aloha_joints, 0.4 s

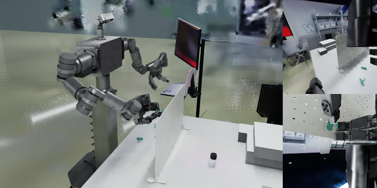R joints 165 -61 -27 66 -159 -56 -55, 457 -144 328, 98 15 11, 18 -79 -58, 13, tips -109 -57 137, -101 -70 134, -77 -84 132, -51 -80 42, -35 -101 42. L joints -92 -60 -142 82 -97 -146 -18, 338 444 340, 92 0 -39, 14 -94 32, 168, tips -105 4 160, -204 187 112, -182 211 113, -47 84 41, -29 104 40. Camera 898 -1679 1015, -32 88 -34, 94 34 0
[-1.606, -1.039, -2.486, 1.426, -1.697, -2.541, -0.309, 1.00, -0.105, 0.004, 0.160, -0.204, 0.187, 0.112, -0.182, 0.211, 0.113, -0.047, 0.084, 0.041, -0.029, 0.104, 0.040, 2.885, -1.060, -0.475, 1.151, -2.774, -0.975, -0.961, 0.08, -0.109, -0.057, 0.137, -0.101, -0.070, 0.134, -0.077, -0.084, 0.132, -0.051, -0.080, 0.042, -0.035, -0.101, 0.042]

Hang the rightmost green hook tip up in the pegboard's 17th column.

[-1.606, -1.039, -2.486, 1.426, -1.697, -2.541, -0.309, 1.00, -0.105, 0.004, 0.160, -0.204, 0.187, 0.112, -0.182, 0.211, 0.113, -0.047, 0.084, 0.040, -0.029, 0.104, 0.039, 2.889, -1.073, -0.476, 1.128, -2.783, -0.991, -0.955, 0.07, -0.109, -0.057, 0.137, -0.101, -0.070, 0.134, -0.077, -0.084, 0.132, -0.051, -0.080, 0.042, -0.035, -0.101, 0.041]
